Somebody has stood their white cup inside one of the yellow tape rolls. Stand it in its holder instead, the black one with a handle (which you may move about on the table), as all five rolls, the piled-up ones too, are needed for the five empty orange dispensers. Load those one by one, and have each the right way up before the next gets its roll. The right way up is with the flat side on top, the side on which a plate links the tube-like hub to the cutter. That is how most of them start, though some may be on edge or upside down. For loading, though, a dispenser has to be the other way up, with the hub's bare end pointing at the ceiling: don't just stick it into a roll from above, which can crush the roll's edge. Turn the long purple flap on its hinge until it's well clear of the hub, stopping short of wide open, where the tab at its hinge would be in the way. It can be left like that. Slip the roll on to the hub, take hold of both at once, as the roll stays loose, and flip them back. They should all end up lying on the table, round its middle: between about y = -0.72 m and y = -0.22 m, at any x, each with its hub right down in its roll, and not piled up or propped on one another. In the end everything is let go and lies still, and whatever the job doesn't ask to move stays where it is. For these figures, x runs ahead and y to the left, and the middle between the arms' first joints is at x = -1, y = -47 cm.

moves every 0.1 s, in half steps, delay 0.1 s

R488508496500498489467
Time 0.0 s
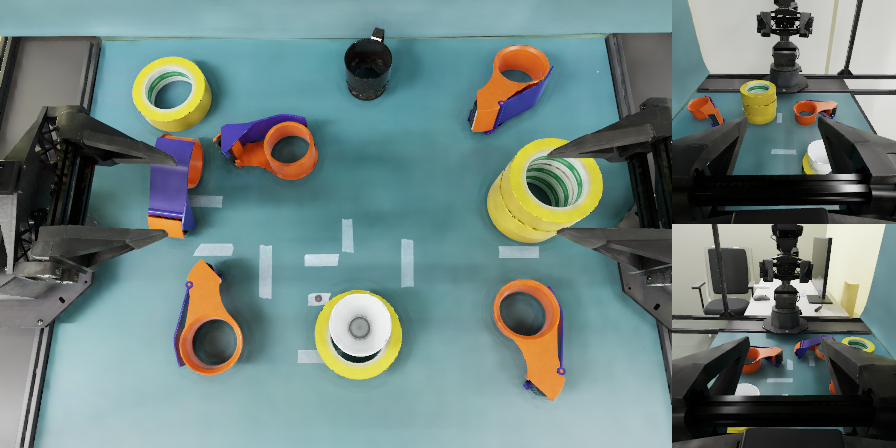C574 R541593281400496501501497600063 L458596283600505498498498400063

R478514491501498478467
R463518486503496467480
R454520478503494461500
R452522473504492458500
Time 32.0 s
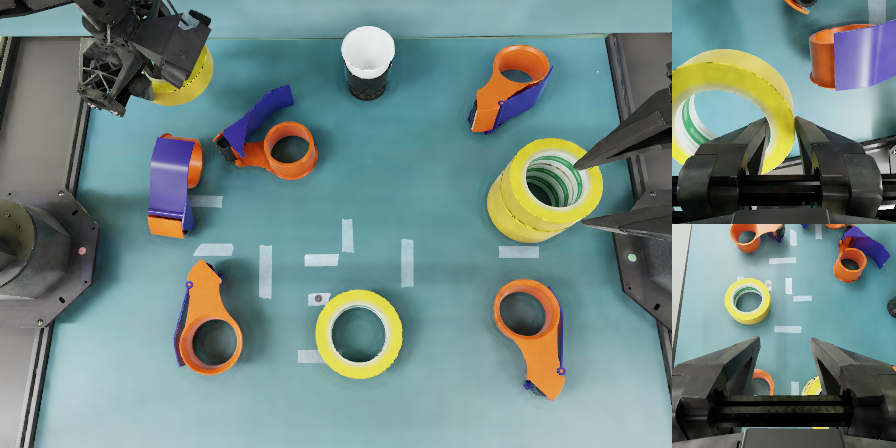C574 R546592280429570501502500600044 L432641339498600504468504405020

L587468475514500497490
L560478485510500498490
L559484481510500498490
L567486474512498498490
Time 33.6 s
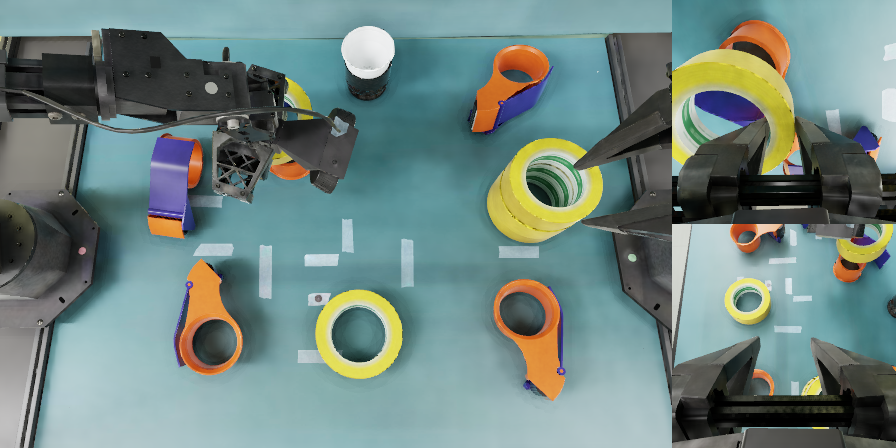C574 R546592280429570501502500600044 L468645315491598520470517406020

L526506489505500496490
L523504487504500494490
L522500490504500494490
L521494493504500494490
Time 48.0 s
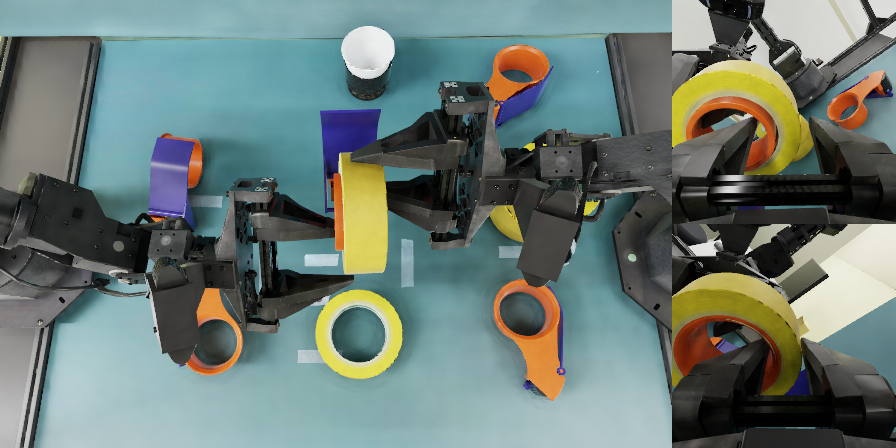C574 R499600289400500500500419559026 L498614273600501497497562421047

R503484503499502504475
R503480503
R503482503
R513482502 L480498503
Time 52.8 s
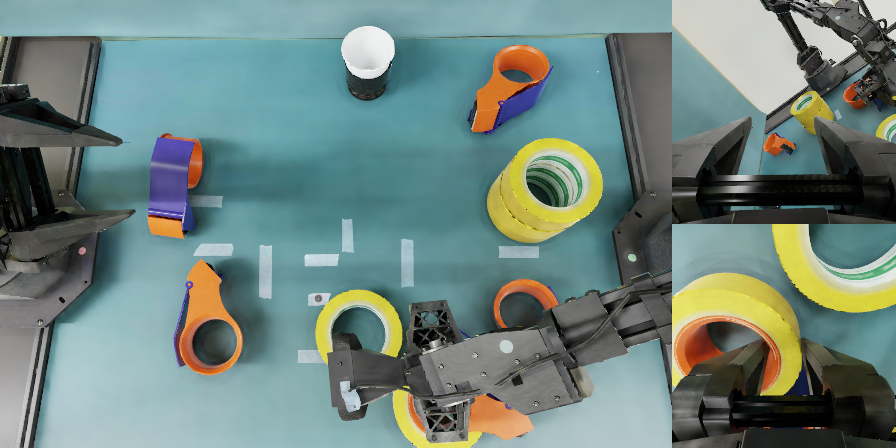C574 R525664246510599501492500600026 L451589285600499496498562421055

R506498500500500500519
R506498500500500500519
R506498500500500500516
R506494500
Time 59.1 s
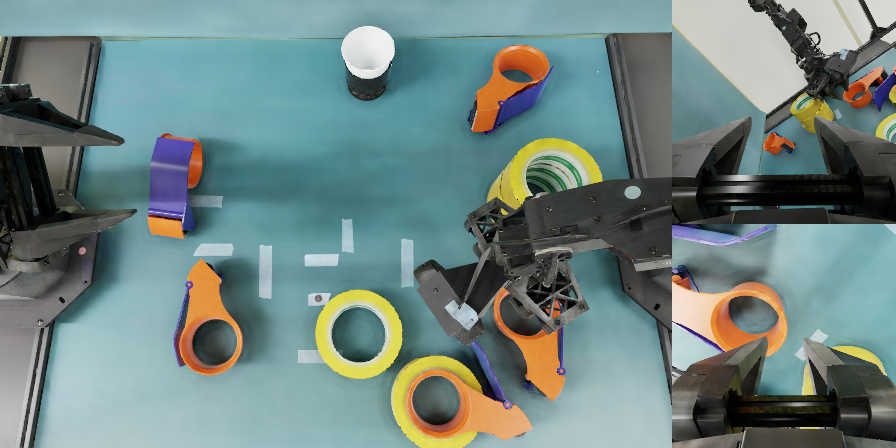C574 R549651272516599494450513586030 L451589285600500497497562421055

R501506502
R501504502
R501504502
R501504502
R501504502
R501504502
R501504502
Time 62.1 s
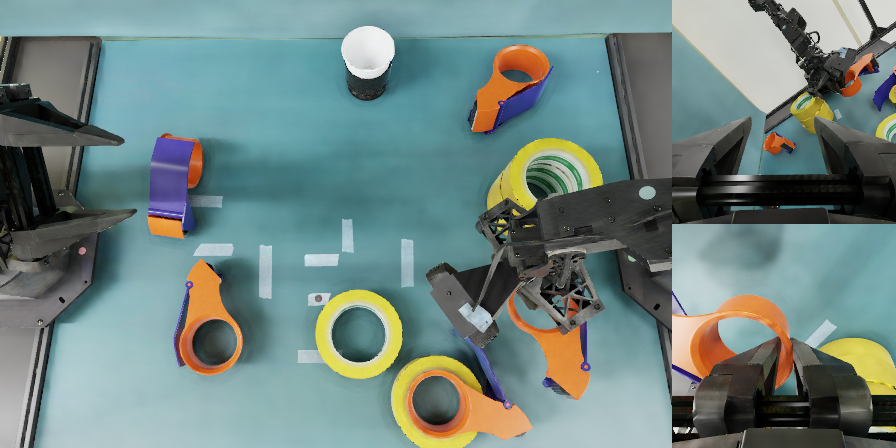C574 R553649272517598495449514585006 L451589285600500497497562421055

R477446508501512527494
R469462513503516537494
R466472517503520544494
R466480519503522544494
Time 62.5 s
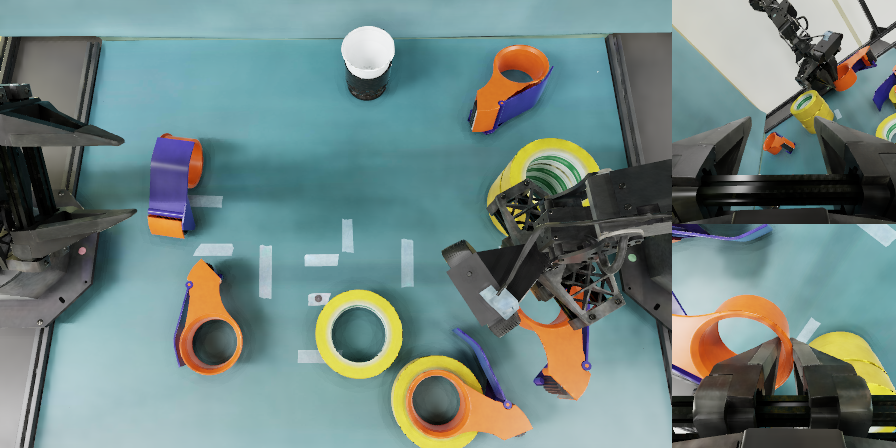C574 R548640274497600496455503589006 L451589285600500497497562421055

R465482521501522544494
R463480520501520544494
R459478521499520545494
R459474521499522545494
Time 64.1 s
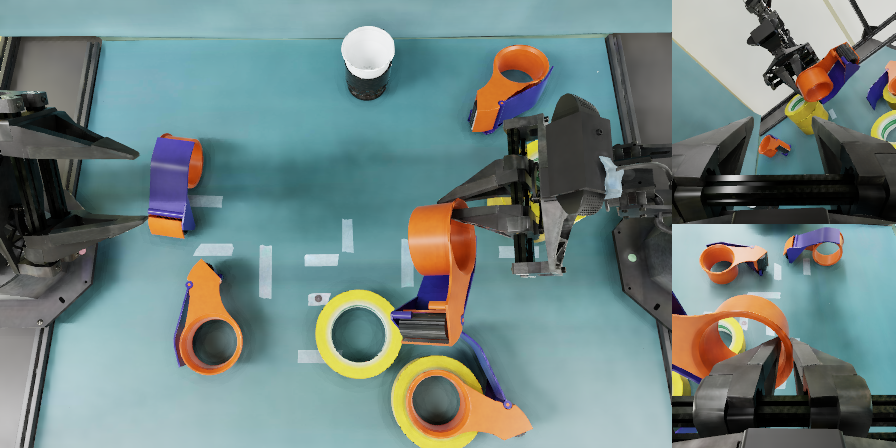C574 R521619287413549507504493600006 L455592282600502492493564423051

R450452514483506547494 L556542467505514496500
R448454510483502547494 L556542480504506494500
R448460508482500545494 L558546502507494495500
R451468507482498538494 L552542515509488497500
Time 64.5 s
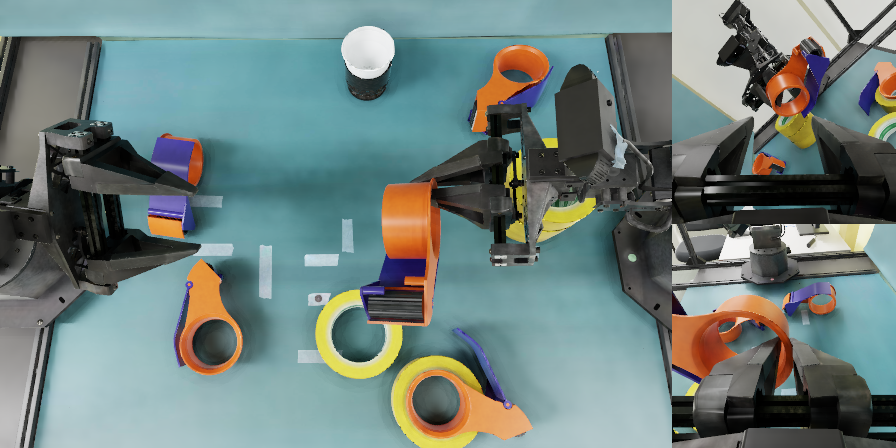C574 R513612290403525506508505600006 L465598278599501485489570429051

R462474505486498531494 L542534517509488497500
R459476504486498526494 L534520513507490495500
R456474503487496524494 L531506510506492494500
R458476502487496522494 L526502508504492494500
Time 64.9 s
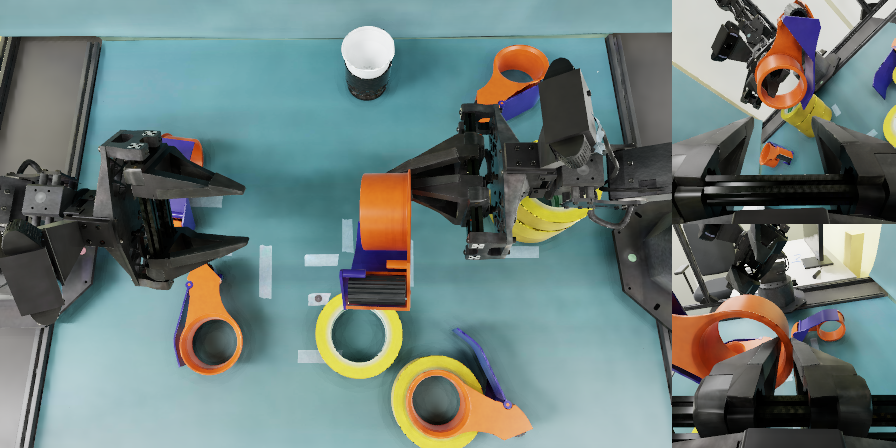C574 R506610291401511504506514599006 L473606281600502493493574433051

R465478502490498519494 L521498505505494496500
R469478503492498518494 L517496500505496496500
R473478501494498513494 L514492497
R477480500497498510494 L512488493502502495500
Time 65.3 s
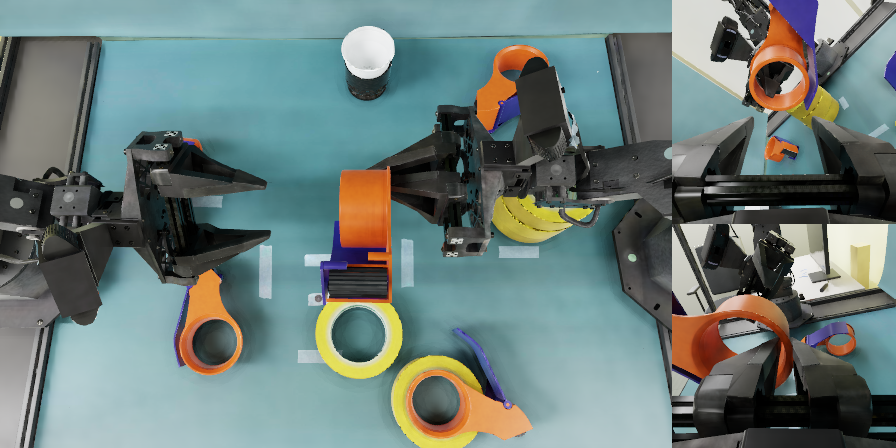C574 R501610291400503503503519598006 L478609283600503498496576435051

R477482500498500507494 L512486491502502495500
R477480500498500507494 L511486494
R480480499498500507494 L509484495500502494500
R485480495498498507494 L504484492500502494500
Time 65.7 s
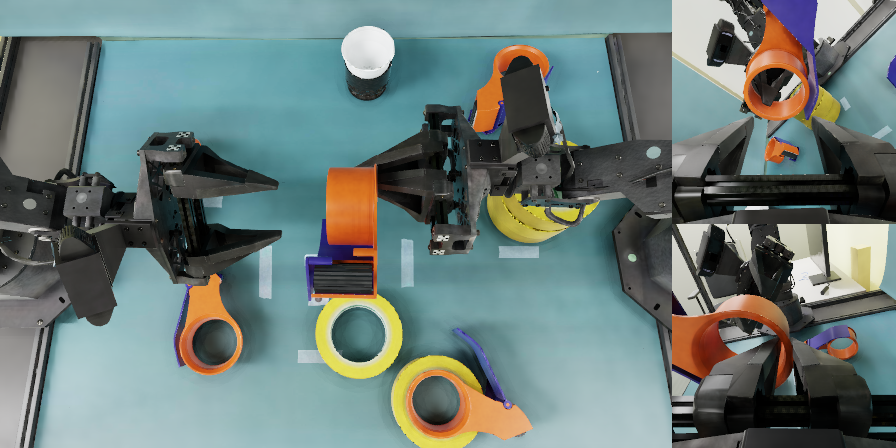C574 R499610292400502503504521598006 L480609283600503498496576435051

R490482495498498507494 L500486494
R494480494500498506494 L495484493
R494480494500498506494 L495486493
R494480494500498506494 L495484493502502495500
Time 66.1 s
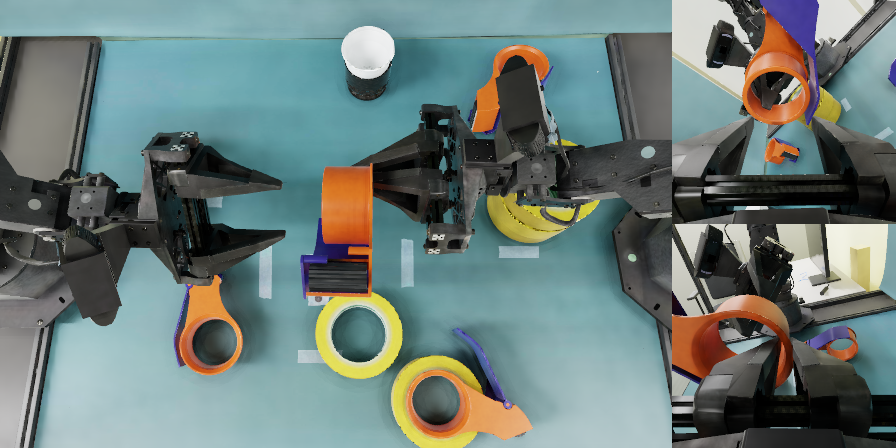C574 R498610292400502503504521598006 L481609283600503498497576435051

R494480494498498507494 L495484493502502495500
R494480494500498506494 L495486493
R494480494500498506494 L495484493501504496500
R494480494500498506494 L497486492
R494480494500498506494 L495484493
R494480494500498506494 L496484495
R494480494500498506494 L496484495
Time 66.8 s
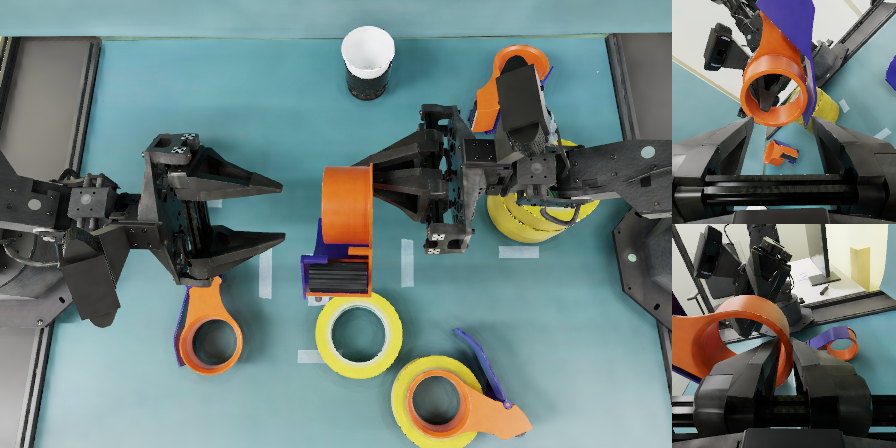C574 R498610292400502503504521598006 L481609283600503497495576435051

R494480494500498506494 L495484498
R494480494500498506494 L495484498
R494480494500498506494 L495484498
R494480494500498506494 L497484497
R494480494500498506494 L497484497
R496484495 L495484498
R498488494 L495484498
R498492494 L495484498
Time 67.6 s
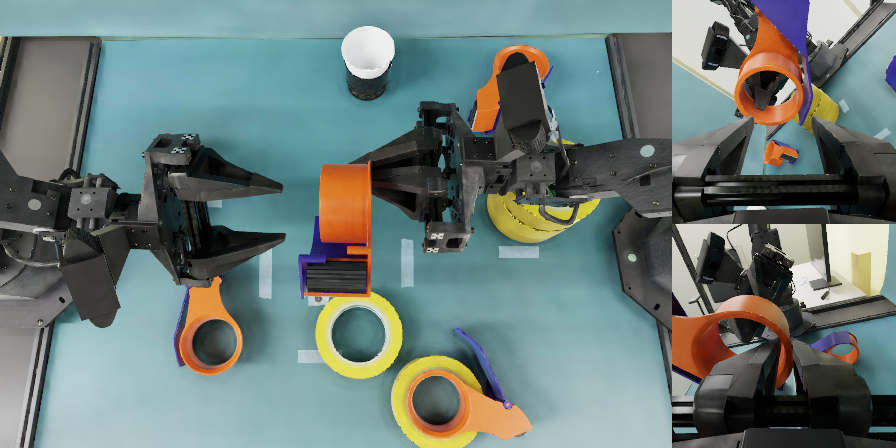C574 R497608292400500503503521598006 L481609283600503497495576435051

R498494494 L495484498
R500494494 L512476504507502491500
R499494496 L528468513512502487500
R499494496 L538472512510502488500
R499494496 L538478505505500490500
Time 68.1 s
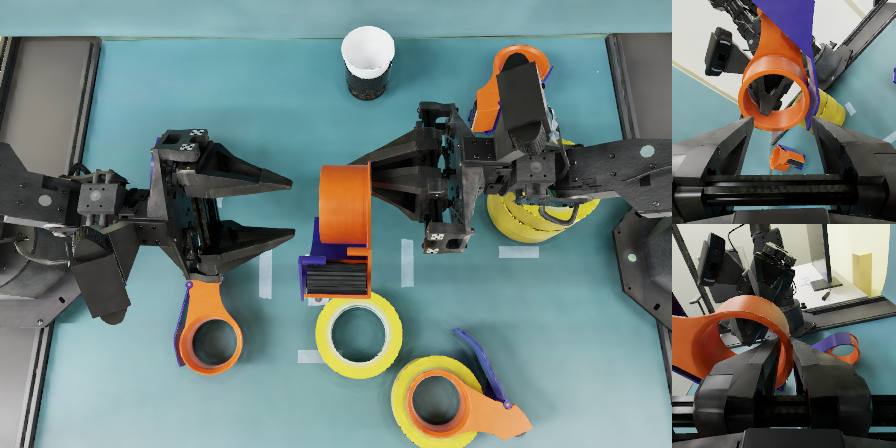C574 R497608292400500503503521598006 L486607284600500496497579439051

R501496496 L529480498502502493500
R501496496 L520482497
R499494496 L509486495
R499494496 L502490493
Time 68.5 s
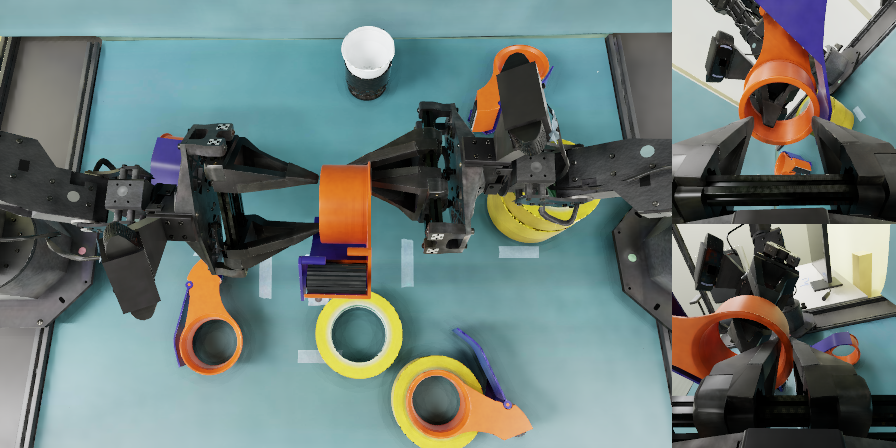C574 R497608292400500503503521598006 L491607284600500496497579439051

R501496496 L498498484500500494512
R501496496 L496504478502500493512
R501496496 L495512470501502496507
R499496498 L495518470
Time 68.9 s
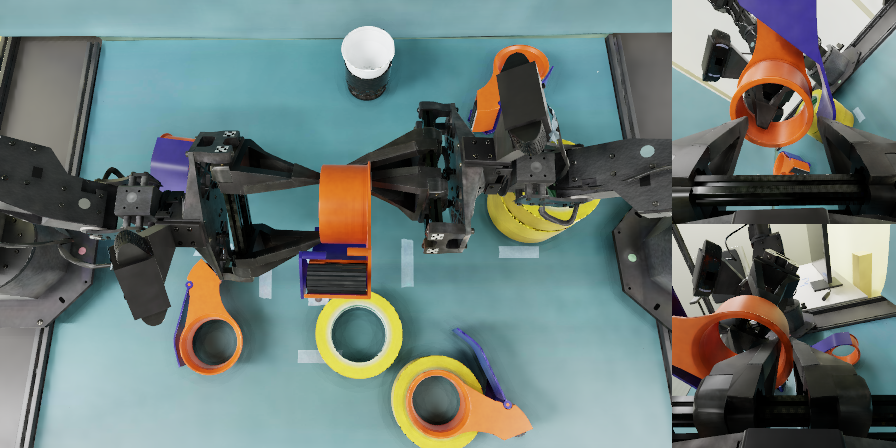C574 R497608292400500503503521598006 L492609282600498497499579439062

R501496496 L503516478
R499496498 L508510482
R499496498 L508502487
R499496498 L509488490
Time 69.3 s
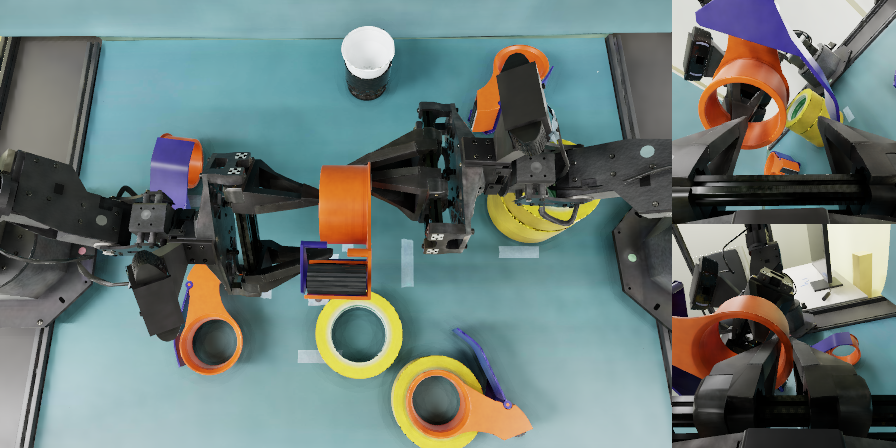C574 R497608292400500503503521598006 L493614280600500497498579439062

R499496498 L511482490
R499496498 L512482491
R499496498 L507482491
R499496498 L507480491
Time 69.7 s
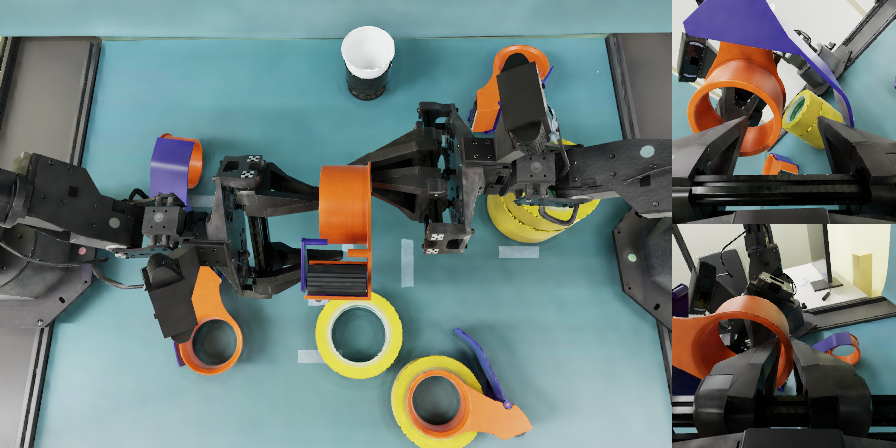C574 R497608292400500503503521598006 L496615280600500497498579439062

R499496498 L508480493
R499496498 L505480492
R499496498 L500482494
R499496498 L495482493
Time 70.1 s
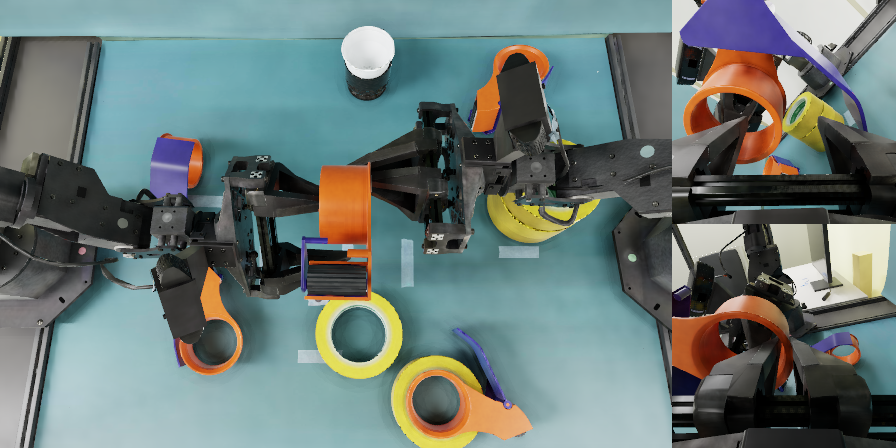C574 R497608292400500503503521598006 L498615280600500497498579439062

R499496498 L495482493
R499496498 L495482493
R499496498 L495482493
R500496500 L495482493
L495480493
L495482493
L496486495
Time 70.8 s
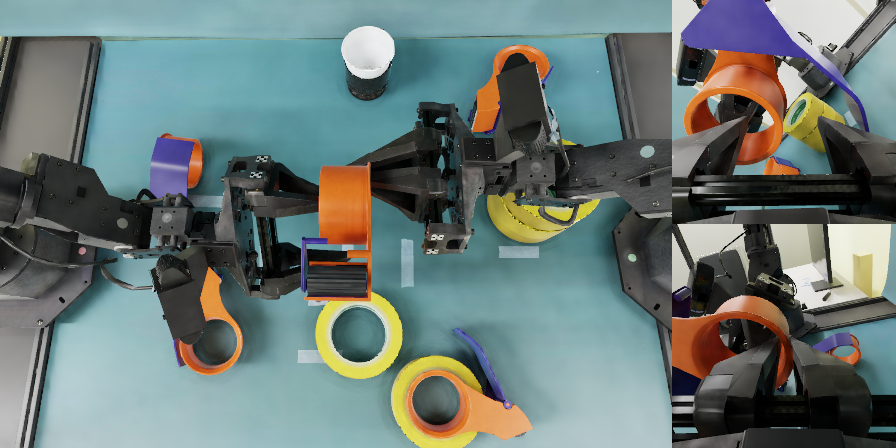C574 R497608292400500503502520598006 L498614280600499497498579439062

L496486495
L497486497
L497486497
L496488495
L497488497
L496488495
L497488497
L497488497
L496488495
L497488497
L497488497
L497488497
L497488497
L496488495
L497488497
L497488497
L497488497501502497460
L497488497501502497460
L497488497501500497460
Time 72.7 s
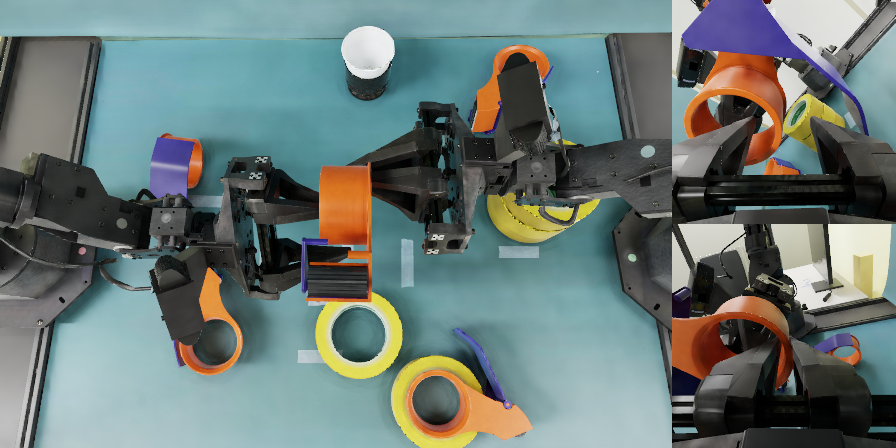C574 R497607292400499502502520598006 L498614279600499496498579439039

L497488499499500498472
L497488497499500498485
L497492497499502498493
L496494495499502498493
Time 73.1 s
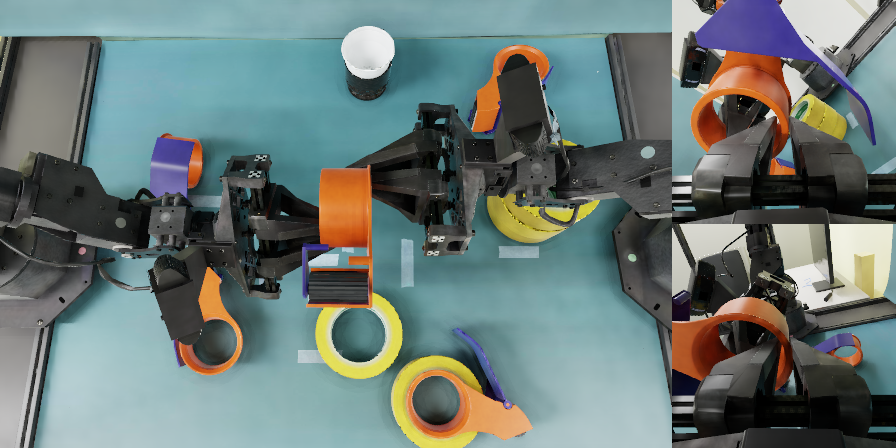C574 R497607291400500502502521598006 L498613279600499496499580439008

L496494495499502498493
R501500502500500500521 L497494497
R501500502500500500521 L497494497
R501502502499500498515 L495494498
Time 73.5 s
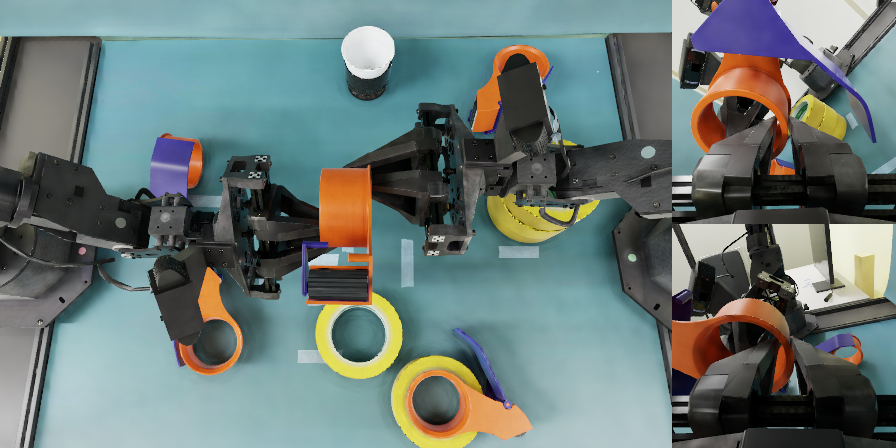C574 R497607291400499502502521598024 L498613279600499496498580440007

R501504502 L496494499499500498494
R499504503 L496494499499500498495
R501506502 L496494499499500498495
R501508502 L496494499
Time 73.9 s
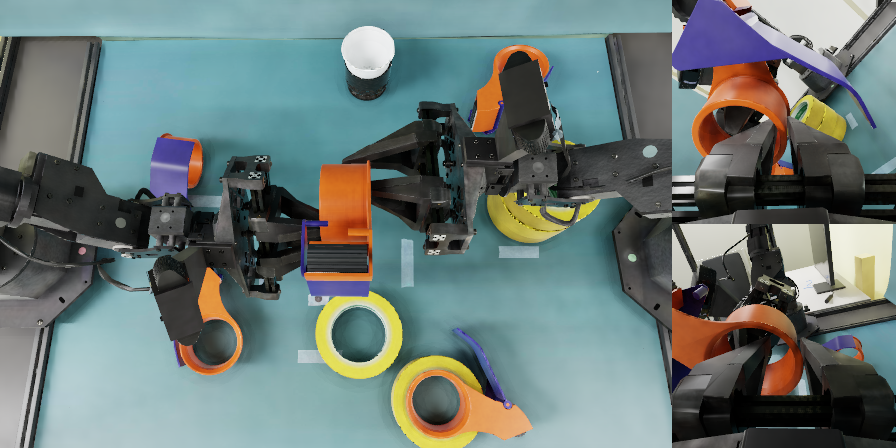C574 R497606291400499502502521598025 L498613279600499496498580440006

R515508501 L485494499
R529508502 L476494498
R556512501 L471508502494500513495
R575514501 L475520507490498525495
R562514501 L479520507492498524495
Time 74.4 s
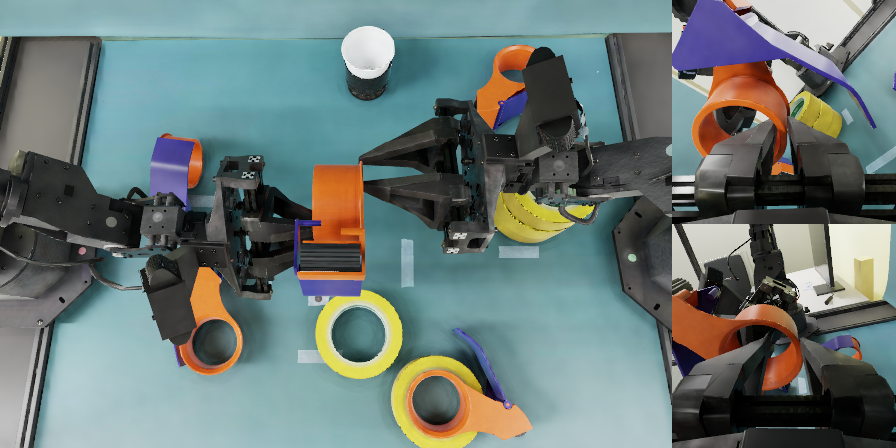C574 R503605291400498502501521598025 L495615279600504496495579439006

R563516505505506485518 L489524510491498529495
R573520508509510473518 L494530513487496534495
R561516510514512461510 L498534518486494539495
R538516510513510455500 L502530518486492539495
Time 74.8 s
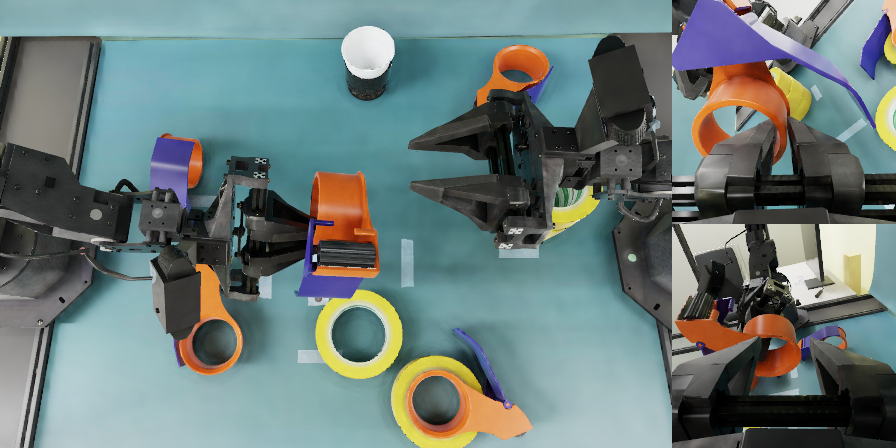C574 R514603293400504506507518598042 L494622280597525496479572434006

R526512501512508451500 L502526518487492541495
R524500491513504453500 L502526518487490541495
R536494481508498452500 L502526518489490540495
R546492475506496451500 L503528520489490540495
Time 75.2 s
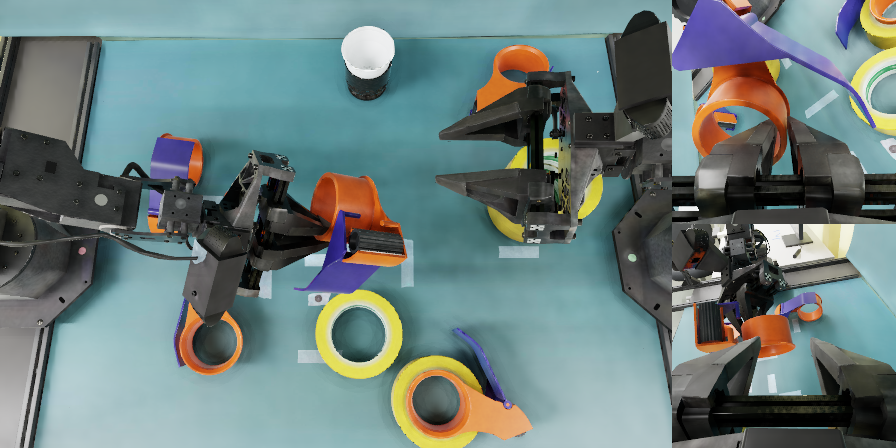C574 R521602293406532513516506598043 L494630282585552498463557427006

R557492464502492453500 L502528518491490539496
R565492462503488454500 L503526520488488538495
R547498470502488465500 L504514516492492526496
R547496472502488470500 L501512515494492524496
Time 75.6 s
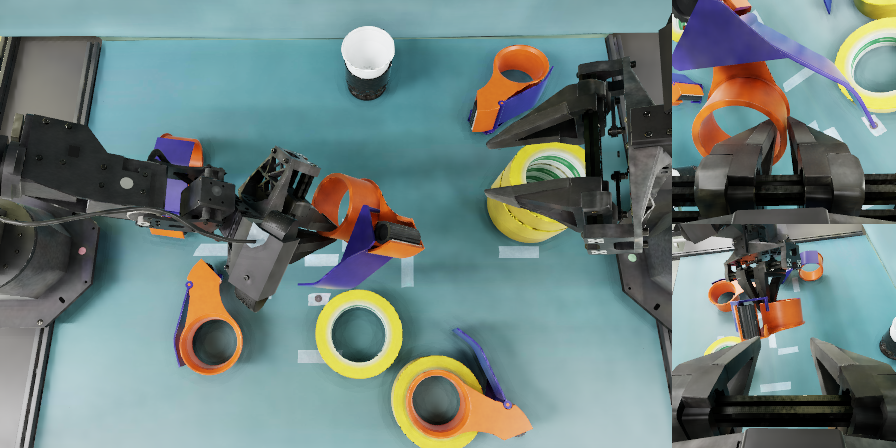C574 R531598288414551510513503599043 L494636285572569499455545422006

R557492469501486468500 L504512516492490526496
R553490470502486471500 L503510514494490524496
R551486471501486472500 L502512516496488529496
R552482473501486474500 L502516518495488534496
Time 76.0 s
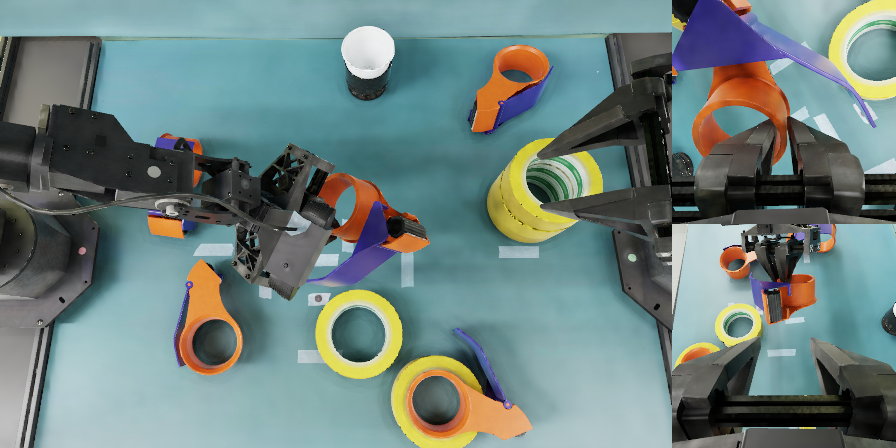C574 R540594284422563504507501600043 L494640286559581499453534419006

R533480480501488480500 L502520523495486540496
R513484489502492487500 L501522525493484541496
R499494496503496490500 L503522525493484541496
R495506498502498493500 L503522525495484540496
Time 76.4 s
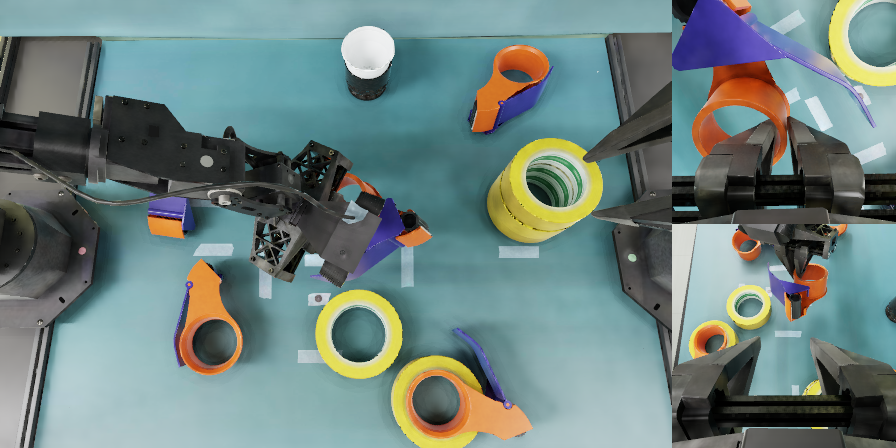C574 R547588281427568500502501600043 L493646289534594500453517413006

R493514498502498493500 L502522523495484540496
R493516498502498493500 L503524525498484541496
R493516498502498493500 L501532521498486535496
R493516498502498493500 L500534519498488524496
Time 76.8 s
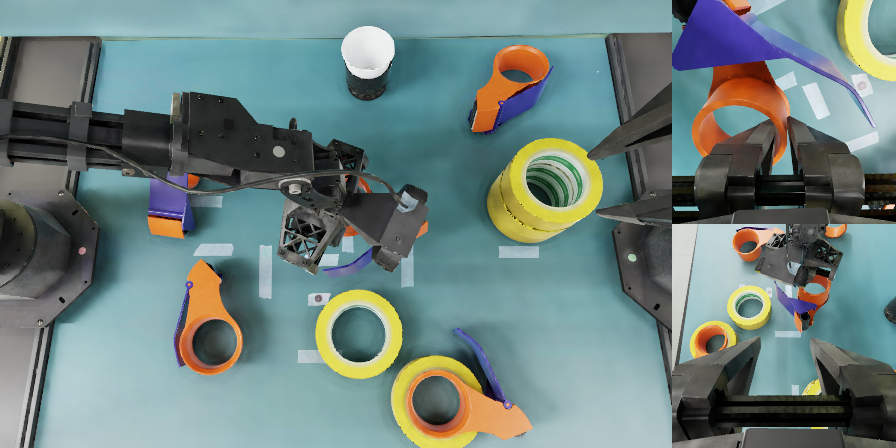C574 R547588281427568501502501600043 L493652291511599500457504410006

R493516498502498493500 L501530515499492515496
R493516498502498493500 L502518512500494511496
R493516498502498493500 L503510509
R493516498502498493500 L503508508
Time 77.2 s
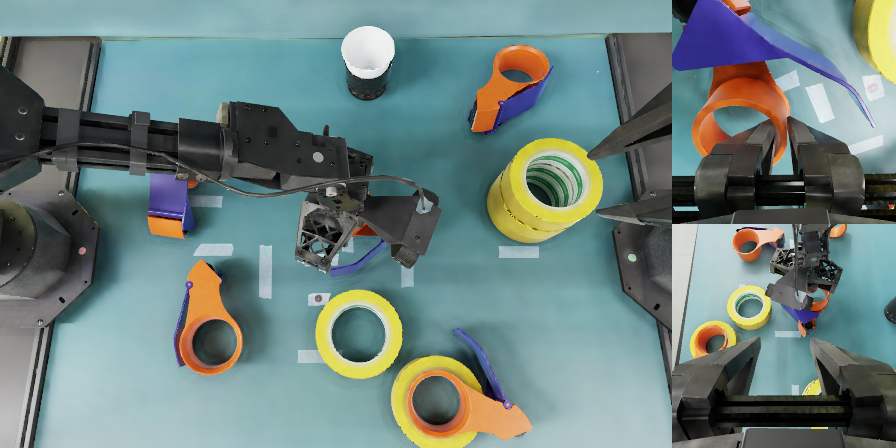C574 R547588281427568501502501600043 L493660293499600499461499408006

R496514499502498493500 L501504508
R496512499502498495500 L501502508
R496512499502498495500 L499504509
R496512499502498495500 L497500510
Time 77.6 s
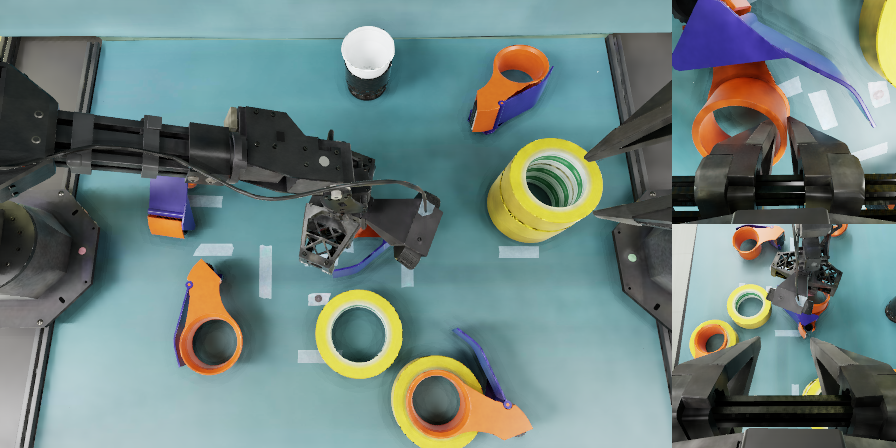C574 R546589281427568500502501600043 L494663293499600499461499408006

R496512499502498493500 L494502506
R496512499 L494504506
R496512499 L494502506502498499520
R496510499 L494496506502498499520
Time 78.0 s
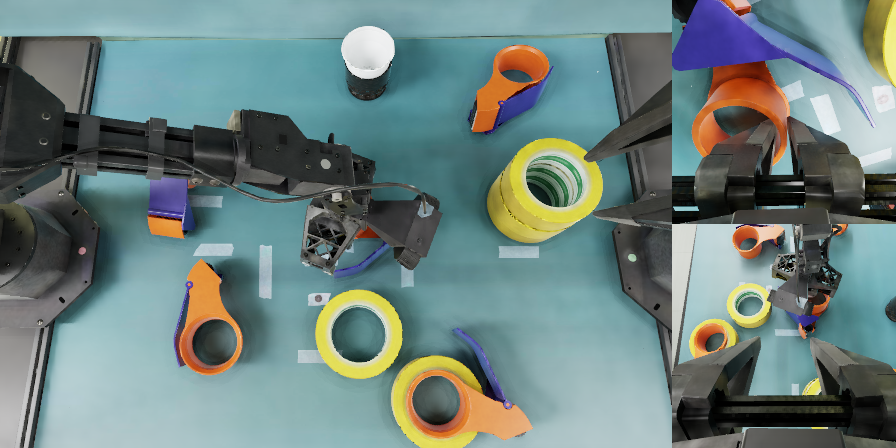C574 R546589281427569500502501600043 L494665293499600499461499408010

R496510499 L496494506500498500514
R496510499 L493494505
R496510499 L493494505
R496510499 L493492505
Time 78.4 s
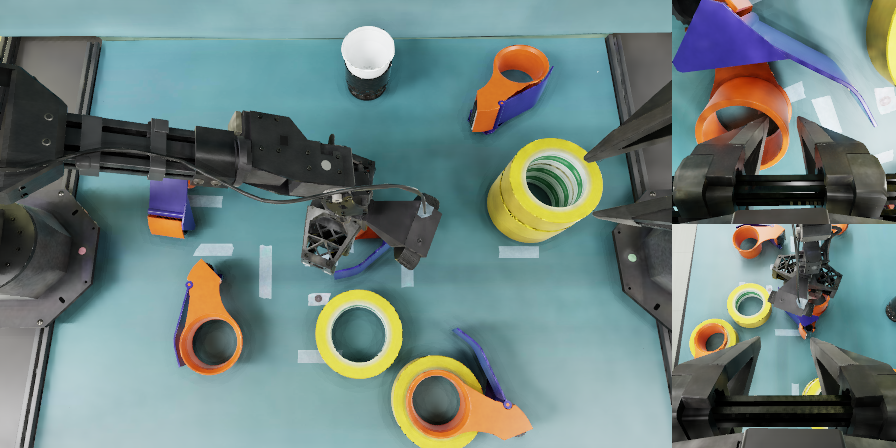C574 R546589281427569500502501600043 L494665293499600499461499408024

R496510499 L493492505
R496508499 L493492505
R497504499 L493492505
L496492506
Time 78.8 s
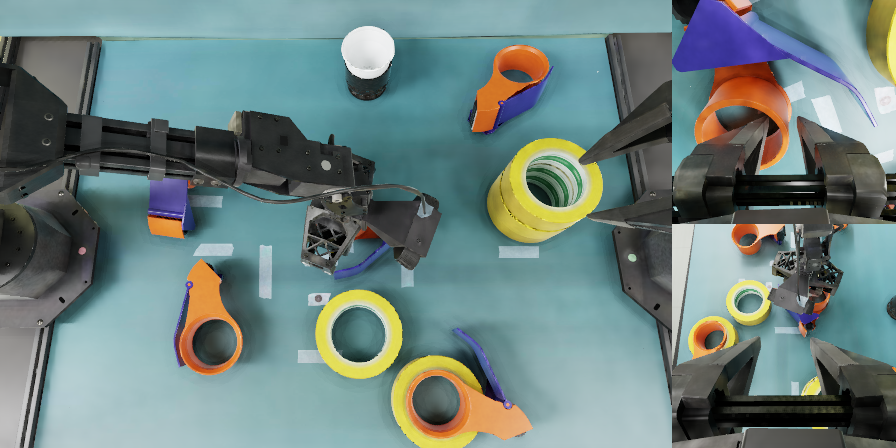C574 R546590281429570500501501600043 L494665293499600499462499408024

L499490504
L501490502
L500490500
L500490500
L500490500
L503488501
L503488501
L503488501
L503488501
L503488501
L503490501
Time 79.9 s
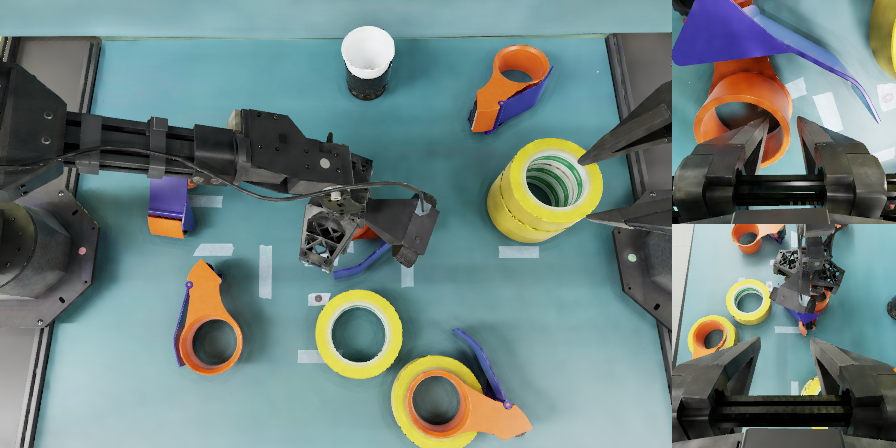C574 R546590281429571500501501600043 L493665294499600499462499407024

L500494500
hold
L500496500
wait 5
R507514514499504492500 L502474499
R517530528498508484500 L501452497
R525546546495514474500 L500430487498496490526
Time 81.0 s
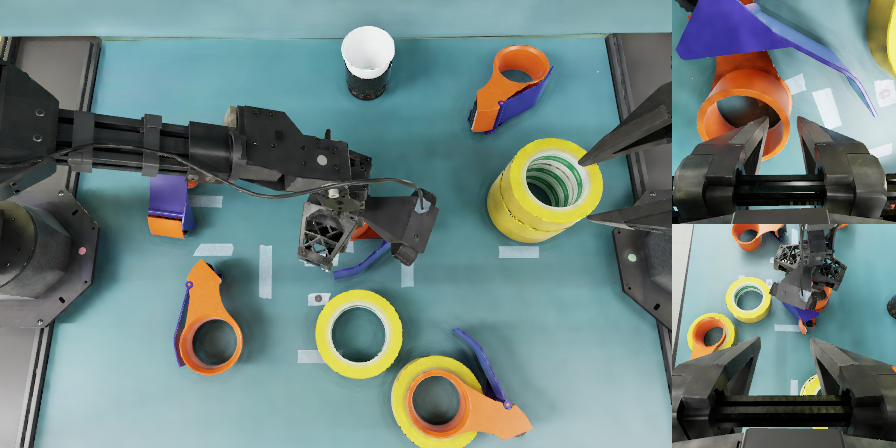C574 R547592282432573501501500600043 L492662294498600499462498407024

R530558553495516468500 L501420478497490480526
R528556547494516470500 L497428474496490478515
R532562546493516469500 L492444465495490474500
R535566549492514465500 L489454457494488470500
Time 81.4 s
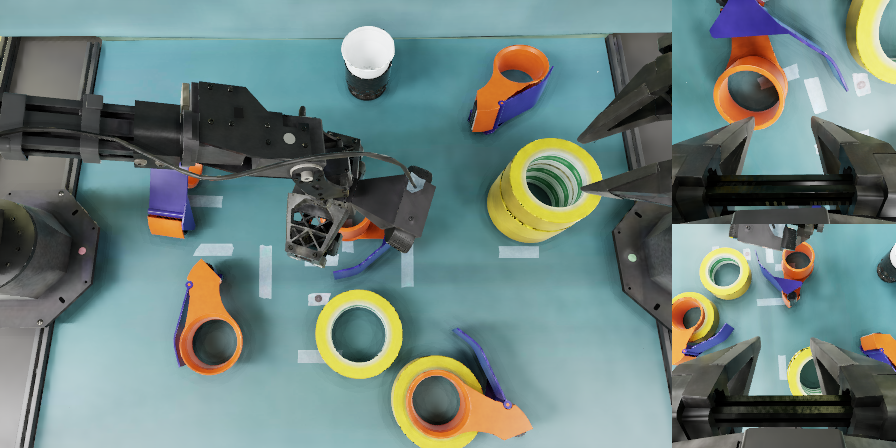C574 R551599290443582504509501600043 L492649292510600498469501405050

R533558543493514469500 L489466459493490475500
R535560545491514469500 L489468459491488476500
R538564546492514467500 L486472461490486474500
R535558543492514471500 L490476465491488476500
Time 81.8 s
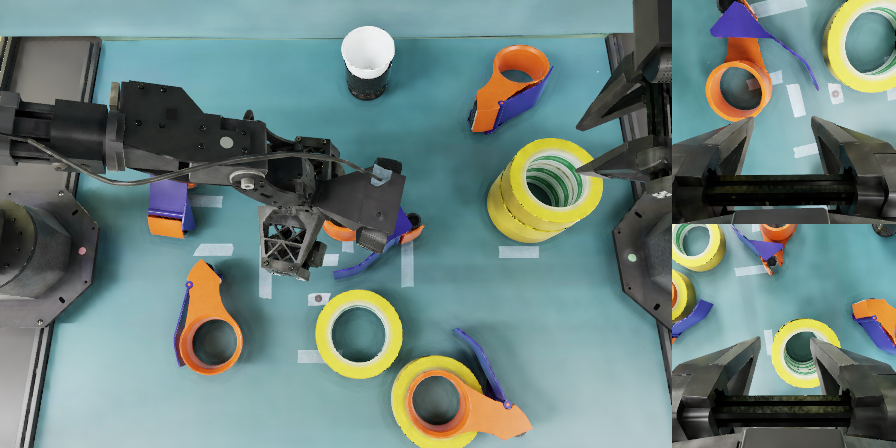C574 R555608298459591505517502599043 L490642287526596495478501403050

R537558542493514469500 L490476465489488476500
R539562543492514467500 L487476464489486474500
R536556540491514469500 L488480468490490478500
R538556540492514471500 L489480470488490479500
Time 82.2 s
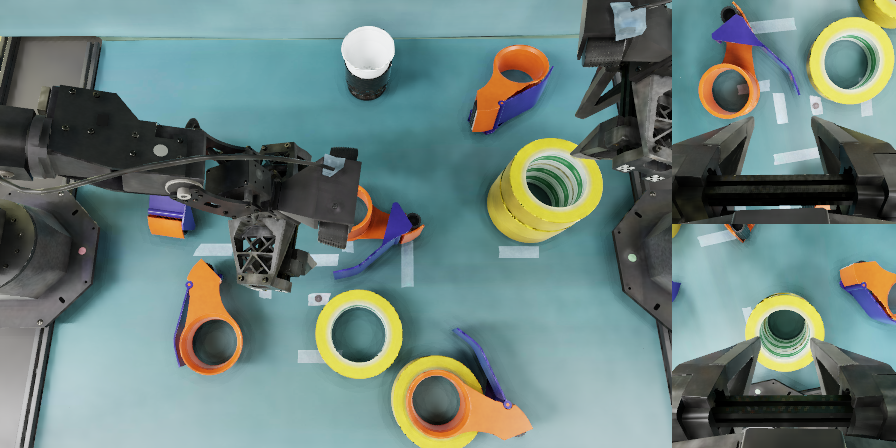C574 R560617306476597505525501597043 L488636282542590493487498401050

R540562541493514469500 L487482471487488477500
R536558536492514473500 L490482472488488479500
R534560528494512477500 L489478470485488476500
R532566523494508479500 L487474471481484471500
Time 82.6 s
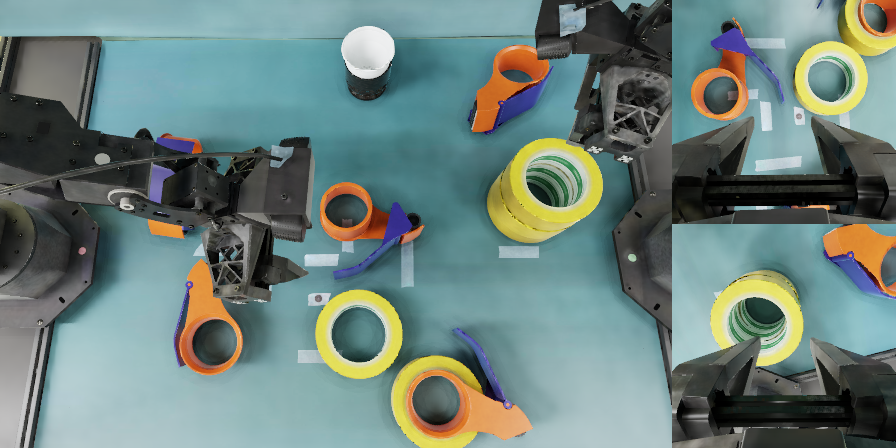C574 R565627314494600502533500594043 L485630278557581490496490401050

R524558513495506487500 L483472472480482467500
R517548505497504492500 L483470472478482468500
R515528499 L485470476478484468500
R512516498 L486472479476484468500
